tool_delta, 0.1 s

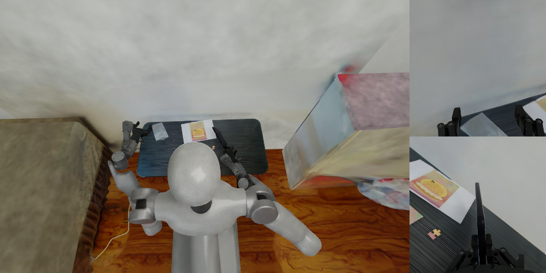R 105 1134 525, -36 18 91, 73 -55 40, 9. L -356 1002 603, 24 26 94, 97 -3 -24, 70. Camera 1228, -2 88 47, 100 2 0

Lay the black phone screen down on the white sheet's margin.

R514496533495494464491
